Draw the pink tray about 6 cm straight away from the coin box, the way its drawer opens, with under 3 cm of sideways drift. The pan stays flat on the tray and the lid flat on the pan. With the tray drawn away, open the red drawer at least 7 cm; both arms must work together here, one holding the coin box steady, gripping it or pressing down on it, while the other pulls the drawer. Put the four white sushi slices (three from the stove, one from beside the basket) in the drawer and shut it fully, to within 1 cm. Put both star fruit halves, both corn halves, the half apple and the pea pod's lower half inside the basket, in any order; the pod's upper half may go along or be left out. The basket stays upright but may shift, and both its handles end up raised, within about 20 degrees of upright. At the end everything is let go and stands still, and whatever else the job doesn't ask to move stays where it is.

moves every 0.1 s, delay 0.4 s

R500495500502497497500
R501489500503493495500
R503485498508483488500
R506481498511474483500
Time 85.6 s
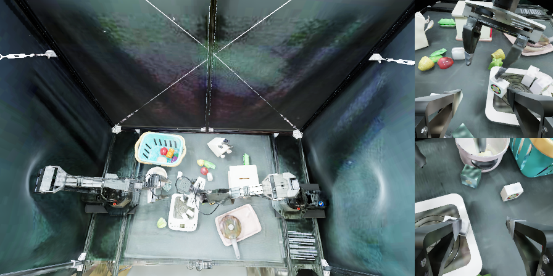C564 R474783313443576531462509408059 L457772311586550504493503600059

R519484493513465479500
R531487490512460478500
R550494484510458479500
R566503480509458479500
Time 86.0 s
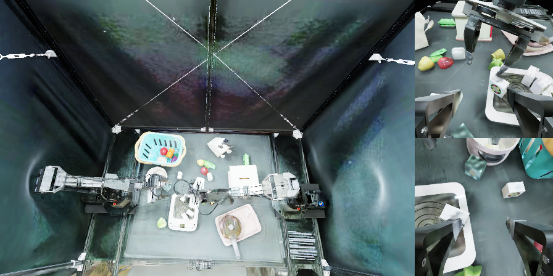C564 R477783312451582528486524404059 L457772311586550504493503600059

R574508476507459481500
R576511472506459483500
R575513472505456483500
R574514473504453483500
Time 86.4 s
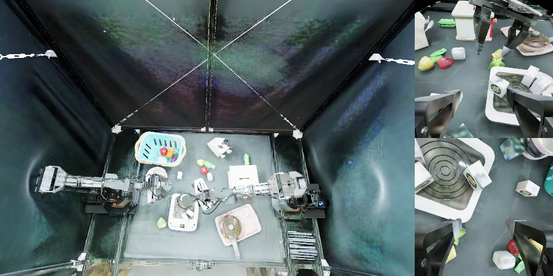C564 R494783307464591519545535418059 L457772311586550504493503600059

R563515478503450483500
R552515482501450482500
R535515488500454483500
R524515493498458484500
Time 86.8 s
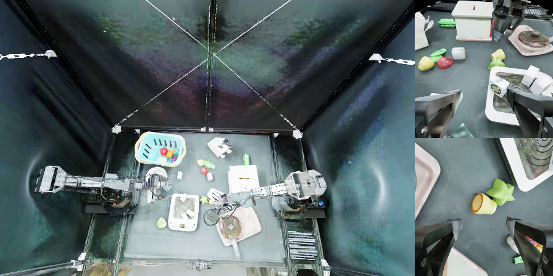C564 R520788298477597510589525461059 L457772311586550504493503600059

R514517496498471488500
R508518499498483492500
R502512501499493496500
R502506502
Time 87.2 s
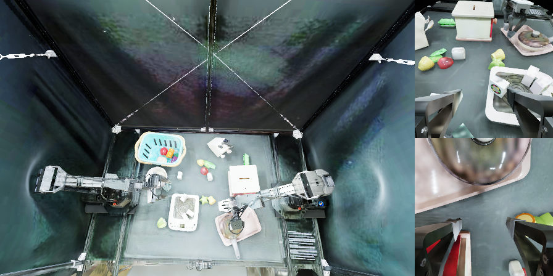C564 R534793292493600503597506524059 L457772311586550504493503600059

R501503502
R501503502
R500503502
R501503502
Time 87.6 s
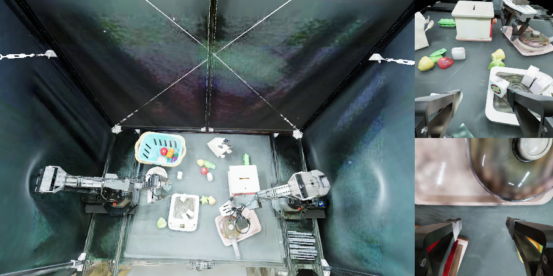C564 R536796292499600501592501538059 L457772311586550504493503600059

R501501501
R500500501
hold
hold
hold
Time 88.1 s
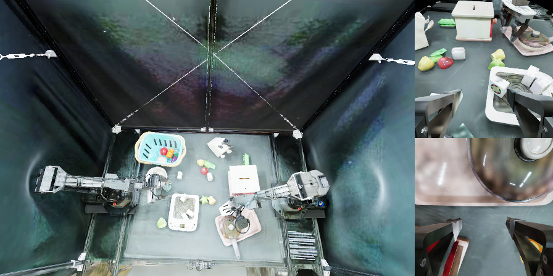C564 R536797292499600501592500538059 L457772311586550504493503600059

hold
R500501501
R500503501
R500506501
R501508500
R502509500
R503509501
R504510501
R504510501
R504509501
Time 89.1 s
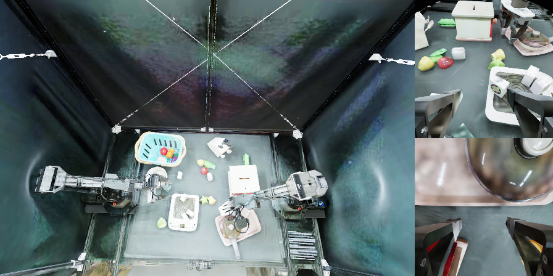C564 R535799292499600501593500538059 L457772311586550504493503600059

R504510500
R504510500
R503509500
R505510501
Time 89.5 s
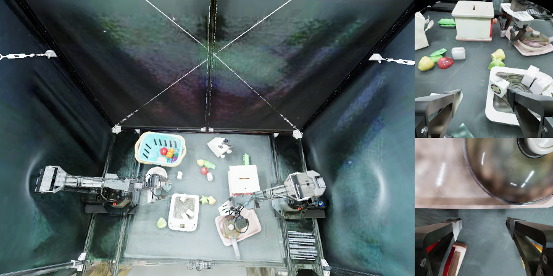C564 R535801292499600501593501538059 L457772311586550504493503600059

R505509501
R500500500500500500500
R500500500
R500500500
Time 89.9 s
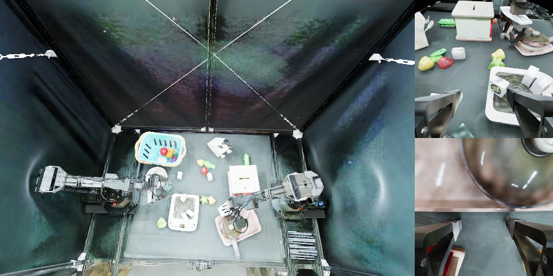C564 R535804292499600501593501538059 L457772311586550504493503600059

R501499500
R501498500
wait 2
R499497498
R500497497
R500497493
R499496489500501501500
R499496485500501501500
R499497484500501501500
R499497485500502501500
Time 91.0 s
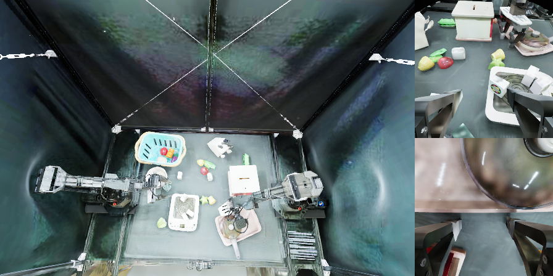C564 R536804292500600501593500537059 L457772311586550504493503600059

R500498484
R499498483500502501500
R499499483
R499499484500501500500
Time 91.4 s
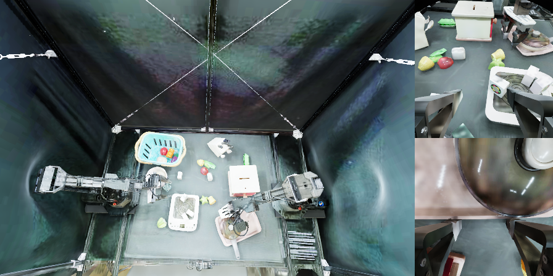C564 R536803288499600501594500535059 L457772311586550504493503600059

R500500484500501500500
R500499483
R500499483500501501500
R500499483
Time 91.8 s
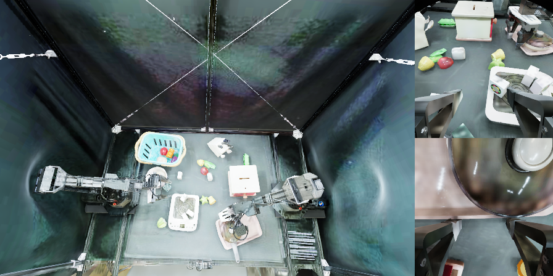C564 R536803284499600501595500533059 L457772311586550504493503600059

R500499483
R500499484
R500500484
R499499487
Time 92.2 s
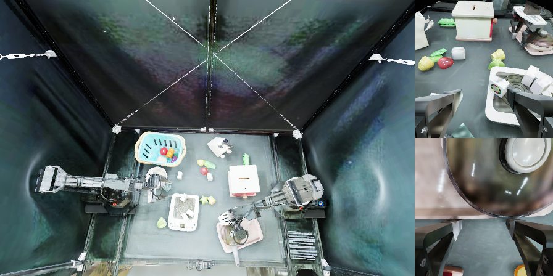C564 R536803280499600501595500531059 L457772311586550504493503600059

R500499489
R500500492
R500499494
R499499495
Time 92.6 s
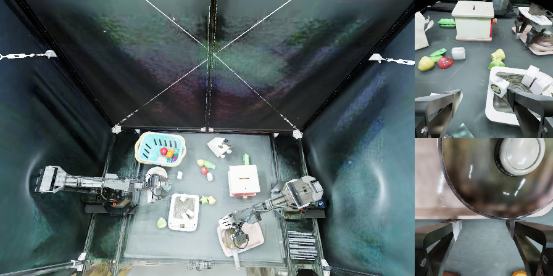C564 R536803276499600501595500531059 L457772311586550504493503600059

R499499496
R500499496
R500499496
R500499496
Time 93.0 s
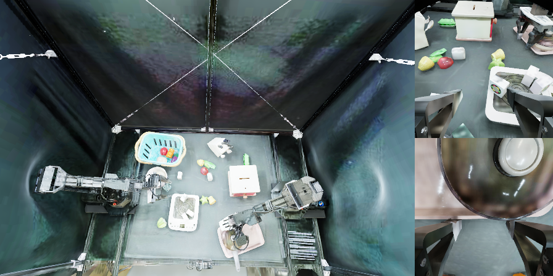C564 R536803275499600501595500531059 L457772311586550504493503600059

R499499497
hold
hold
hold
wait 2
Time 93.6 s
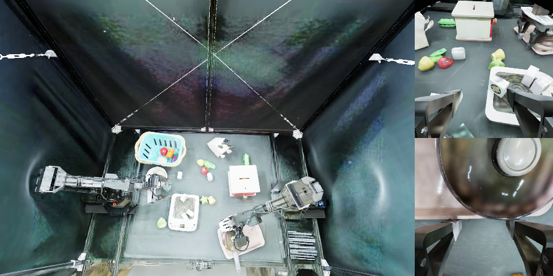C564 R536803274499600501595501531059 L457772311586550504493503600059

R500493502 L507500502500499501500
R500486503502500501500 L515500504500499502500
R508475515507501503500 L536497509500498504500
R516468526512501506500 L553493514500497506500
R532468540513504505500 L568492520500496507500
R542471549513507503500 L576492523500495508500
R544478554514510502483 L580492524500496508460
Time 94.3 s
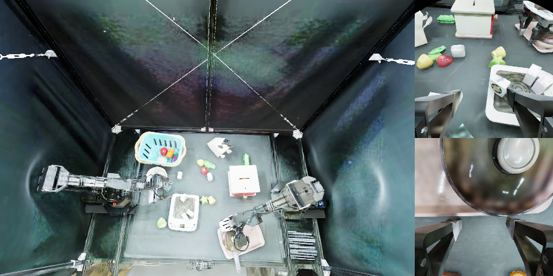C564 R536799275498600504595501530059 L461773312584554504493503600059

R541484555514512501483 L581491525500496508460
R528501549513512500491 L581490525499497507460
R517514542511511499500 L581489525498497506474
R509520531508509498500 L582487526498496505489
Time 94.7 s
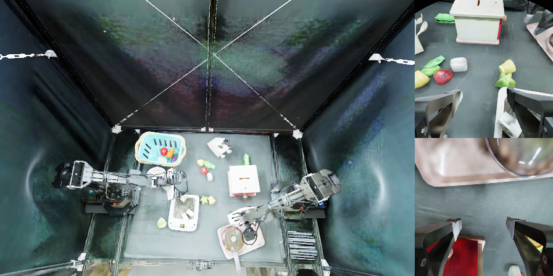C564 R548788289493598519597503522052 L486773317577564508489502599045

R506519523505506498500 L581487525499497505500
R505513514502503498500 L579486525500498505500
R505508509 L577485525500498505500
R505505506 L564487523500498507500
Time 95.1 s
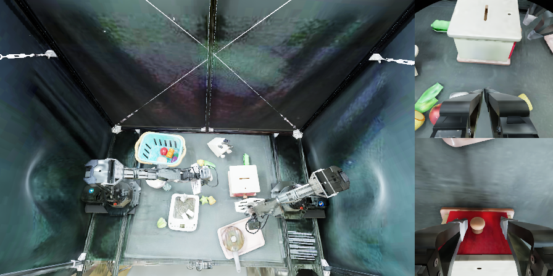C564 R554789302495595532600502509043 L514774324569572509486502599000

R506505505 L552488520500498508500
R500500500500500500500 L500500500500500500500
L500500500500500500500
L499493499
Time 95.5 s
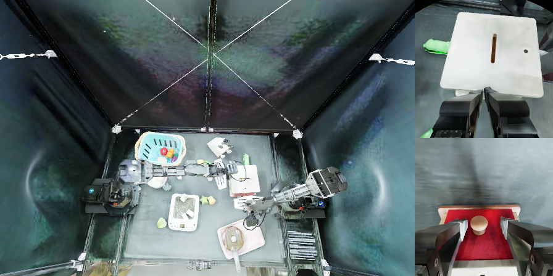C564 R554791305496594533600502506043 L533781329560580508485501599000

L505482500500500497500
L505481501500500496500
L505481501501500496500
L505481500501500496500
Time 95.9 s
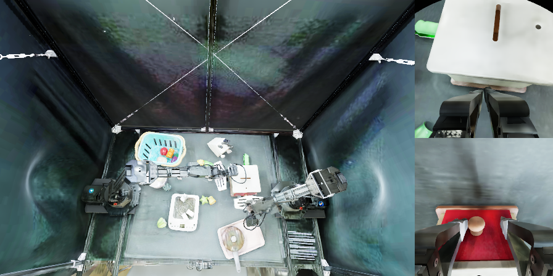C564 R554791305496594533600502506043 L533786329556583508485501599000

R502501502500501499500 L502474500501500496500
R504503504 L499468500500500496500
R505504505501502498500 L497455501500500497500
R507505506501503498500 L496445503
R507505505501502498500 L509443507501499497500
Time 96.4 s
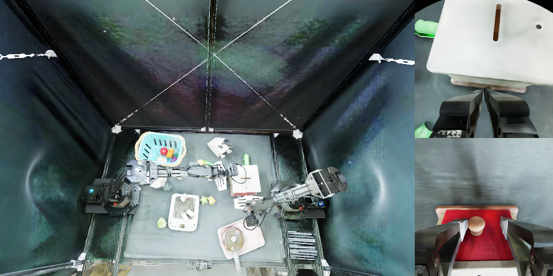C564 R554791305496594533600502506043 L534786329556583508485501599000

R506503504 L522447511501499497500
R504502503 L533464514
R504502503 L538485517501498500500
R503502503 L536501519
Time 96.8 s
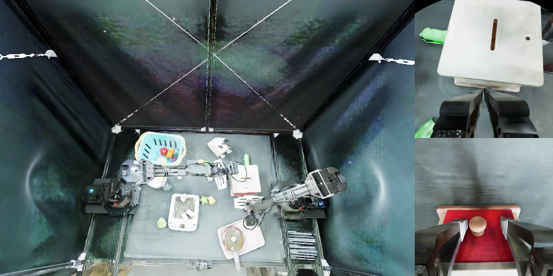C564 R555792306498594533600501504043 L534774329556582507485501599000

R503502502 L532508518
R503502502 L520510515
L510511511500499500500
L502509508500499502500
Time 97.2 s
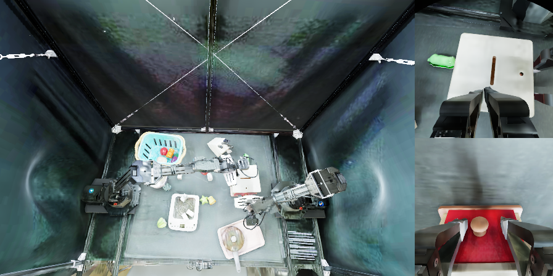C564 R556792306498594534600501504043 L547767332557582508484501599000

L498509506
L496508506500499502500
L495510505500499503500
L493512505500499504500
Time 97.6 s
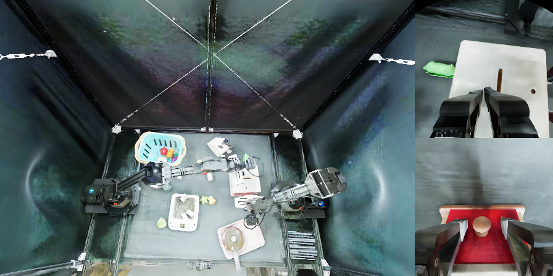C564 R556793306499594534600500504043 L552774334555583509484501599000

L493515505500499505500
L493514505500499504500
L493514505499499504500
L493514505500499504500
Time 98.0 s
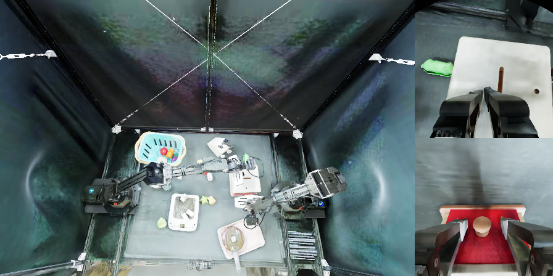C564 R556793306499594534600500504043 L552775334554583509484501599000

L493514505500499504500
L493514505500499504500
L493513505500499504500
L493514505500499504500
L493514505500500504500
R500499500 L493514505500499504500
L493514505500499504500
R500499500500501500460 L494514505499499504500
R499499500500500500460 L493514505500499504500
R499498499500500500472 L493515505500499505500
R498498499500500501478 L493514505500499504500
R498498499500500501478 L493514505500499504500
R498498500500500501478 L493514505500499504500
R498499496 L493513505500499504500
